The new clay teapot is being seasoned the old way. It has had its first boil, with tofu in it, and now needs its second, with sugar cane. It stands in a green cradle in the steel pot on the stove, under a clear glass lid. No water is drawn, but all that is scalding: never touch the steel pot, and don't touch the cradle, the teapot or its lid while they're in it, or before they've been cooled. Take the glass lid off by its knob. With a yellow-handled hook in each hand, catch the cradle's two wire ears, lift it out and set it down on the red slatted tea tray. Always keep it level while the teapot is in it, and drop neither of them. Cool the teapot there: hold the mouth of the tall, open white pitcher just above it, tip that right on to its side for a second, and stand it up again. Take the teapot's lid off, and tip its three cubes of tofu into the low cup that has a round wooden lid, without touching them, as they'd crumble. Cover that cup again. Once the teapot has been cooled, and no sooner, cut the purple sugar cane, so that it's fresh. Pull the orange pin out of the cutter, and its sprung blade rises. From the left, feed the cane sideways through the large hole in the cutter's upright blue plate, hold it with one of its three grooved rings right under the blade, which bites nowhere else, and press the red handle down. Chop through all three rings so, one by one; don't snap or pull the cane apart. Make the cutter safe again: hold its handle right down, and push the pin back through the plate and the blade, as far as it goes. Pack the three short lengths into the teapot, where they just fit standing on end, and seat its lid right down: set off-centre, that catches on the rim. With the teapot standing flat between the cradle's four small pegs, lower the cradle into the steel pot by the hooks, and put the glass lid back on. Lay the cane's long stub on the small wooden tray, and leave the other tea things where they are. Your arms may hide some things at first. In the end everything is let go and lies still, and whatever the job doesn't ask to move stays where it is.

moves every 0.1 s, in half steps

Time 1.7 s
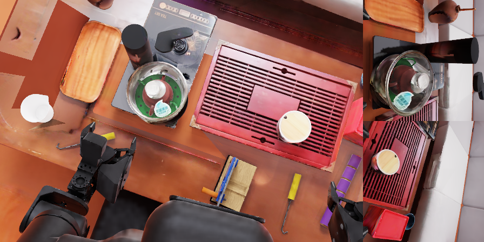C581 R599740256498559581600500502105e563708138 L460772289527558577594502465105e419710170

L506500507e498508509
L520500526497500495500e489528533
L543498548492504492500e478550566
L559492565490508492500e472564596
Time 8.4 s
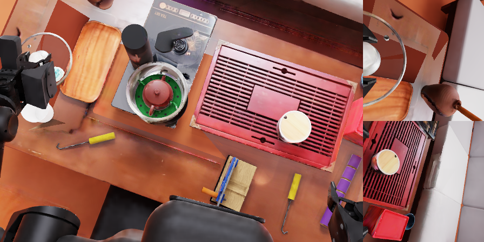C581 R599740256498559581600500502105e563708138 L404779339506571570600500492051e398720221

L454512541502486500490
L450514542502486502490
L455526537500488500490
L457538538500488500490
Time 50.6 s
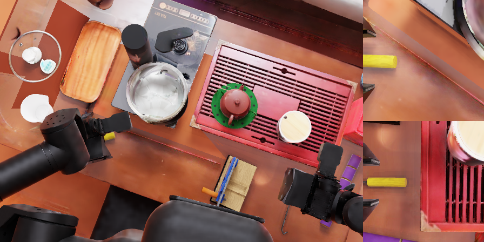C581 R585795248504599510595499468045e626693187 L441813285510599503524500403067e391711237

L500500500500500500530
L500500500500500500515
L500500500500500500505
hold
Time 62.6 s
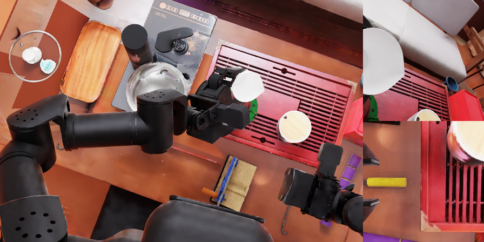C581 R585795248504599510595500468045e626693187 L544768318570550551515560421073e426716271

L499504496576554555490
L497504497576556557490
L497506497574554555490
L498504498573552553490
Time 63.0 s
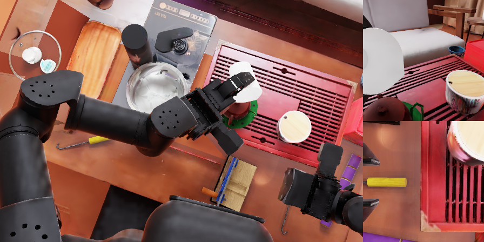C581 R585795248504599510595500468045e626693187 L544768317571550550456587477073e431701285

L494506499564546549490
L492506502557540543490
L493502506531520522490
L493502506510504506490
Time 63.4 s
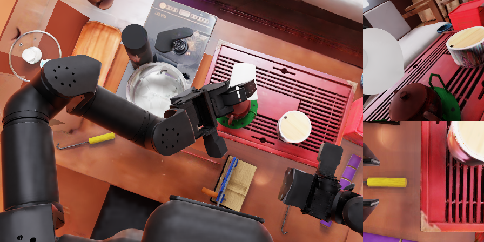C581 R585795248504599510595500468045e626693187 L544769317571550550436575515073e438691291

L497500505
hold
hold
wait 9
L500500500478484484490
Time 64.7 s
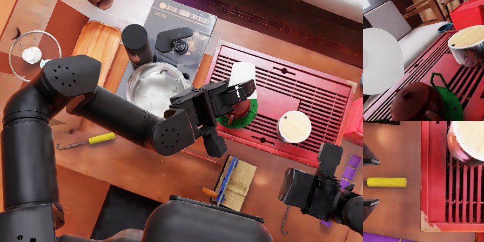C581 R585795248504599510595500468045e626693187 L543768318570550551437577512073e437692290

L500500500454468467490
L501500496437456455490
L505496497431450448490
L506492499426448445490
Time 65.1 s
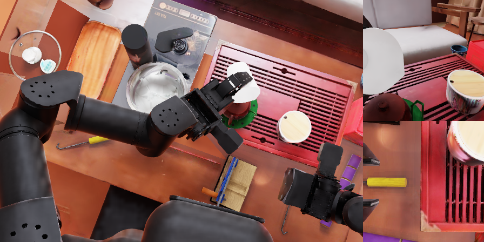C581 R585795248504599510595500468045e626693187 L543769317570551550468585458073e430704282

L502494500424446443490
L501492504424444443490
L501494504424444443490
L499496506426444445490
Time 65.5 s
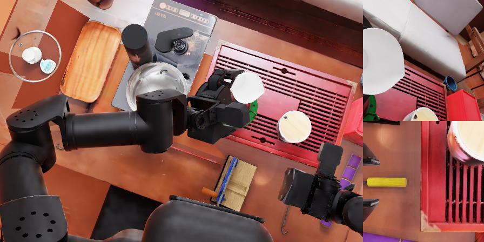C581 R585795248504599510595500468045e626693187 L544769317570551550524549416073e426717269

L499496504429446446490
L499496504439454454490
L497498507451462464490
L497498505473480479490
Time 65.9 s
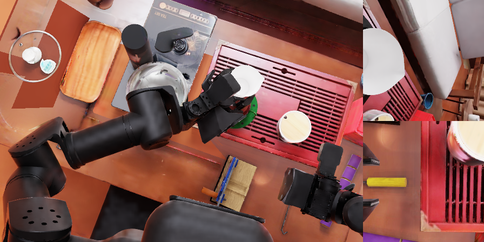C581 R585795248504599510595500468045e626693187 L544769317570550550557503418073e427726258

L498500502492494493490
L500498500
hold
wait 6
L498498500e497502497
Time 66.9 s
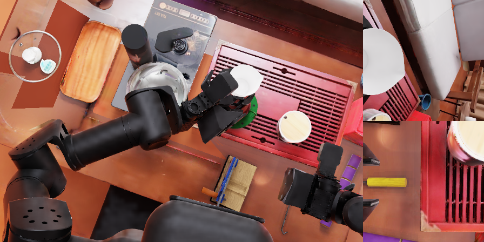C581 R585795248504599510595500468045e626693187 L544768318570550550558500419073e426727256

L489494498499498496490e492506483
L478490495496494491490e482512467
L462486494495490487490e474514448
L444482498495488487490e467516434
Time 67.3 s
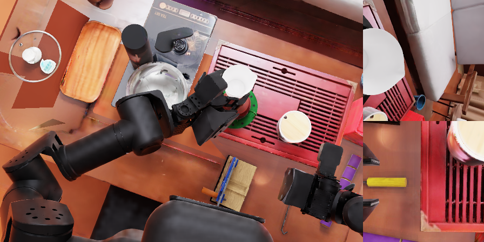C581 R585795248504599510595500468045e626693187 L540766317571547552561495421073e424728251

L426480500497486486490e460514421
L406478502499482488490e453508410
L387480501500480492490e450498403
L374478497503482495490e446488397
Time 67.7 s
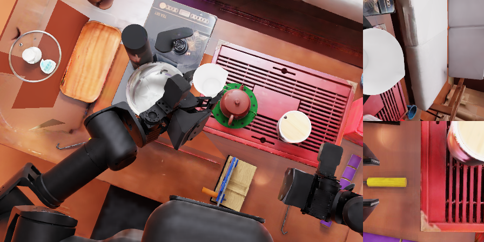C581 R585795248504599510595500468045e626693187 L522762317569542560569488429073e415730233

L366476495506482499490e444478398
L362474488507484505490e445468400
L365470481508488510490e446458405
L374468477511490514490e450450413
